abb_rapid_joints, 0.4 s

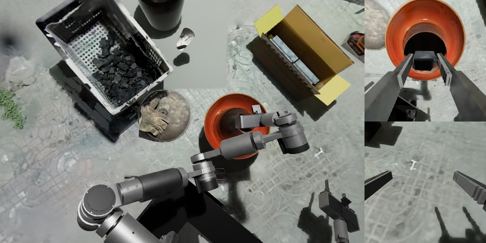R joints 112 -78 -87 -76 16 53 -8, 646 -388 195, 72 1 -69, 0 -100 -1, 92. L joints -139 -122 108 -65 14 119 -74, 590 159 380, 8 7 -99, 70 -71 1, 36. Torso joints 44. Base. Camera 338 304 1238, 9 7 -99, 63 -77 0
T_ROB_R: MoveAbsJ [111.9,-77.9,-86.6,-75.5,16.3,52.7,-7.9], vmax, fine, tool0;
T_ROB_R: g_MoveTo 92.0;
T_ROB_L: MoveAbsJ [-138.6,-122.4,107.7,-64.9,13.7,118.6,-73.8], vmax, fine, tool0;
T_ROB_L: g_MoveTo 35.9;
Set_torso [44.0];
Set_base [0.0,0.0,0.0];

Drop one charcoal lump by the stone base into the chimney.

T_ROB_L: MoveAbsJ [-137.2,-121.5,109.3,-64.4,12.3,117.0,-74.8], vmax, fine, tool0;
T_ROB_L: g_MoveTo 0.0;
